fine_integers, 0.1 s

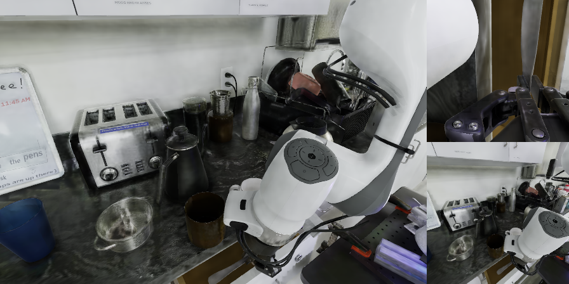R 258 419 -53, 26 0 -97, -97 1 -26, 11. Camera 45 633 434, 75 -44 -49, -52 -85 -3
25756,41943,-5258,-20759,20858,-2693,1144

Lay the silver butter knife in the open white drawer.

25626,41595,-5153,-20767,20874,-2747,1
